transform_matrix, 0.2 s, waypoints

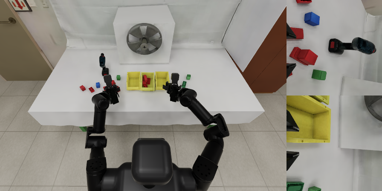R 681 -200 111, 91 -3 -40, -4 -100 0, 36. L 668 281 91, 84 30 -45, 34 -94 0, 45. Camera -94 18 923, 62 0 -78, -1 -100 -1
right matrix: 0.403 -0.037 0.914 0.681 -0.015 -0.999 -0.033 -0.200 0.915 0.000 -0.404 0.111; gripper: 0.036
left matrix: 0.423 0.335 0.842 0.668 0.147 -0.942 0.301 0.281 0.894 -0.004 -0.448 0.091; gripper: 0.045

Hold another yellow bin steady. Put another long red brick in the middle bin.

right matrix: 0.403 -0.036 0.915 0.680 -0.014 -0.999 -0.033 -0.200 0.915 0.000 -0.403 0.111
left matrix: 0.428 0.388 0.816 0.656 0.179 -0.921 0.345 0.314 0.886 -0.001 -0.464 0.069; gripper: 0.047
